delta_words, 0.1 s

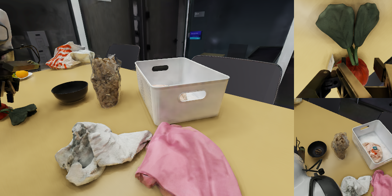R -598 265 525, -19 96 -19, 0 -19 -98, 51. Camera 341, -2 46 89, 100 4 0

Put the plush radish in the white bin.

R right 3 down 34 away 4 ccw 2 open 1
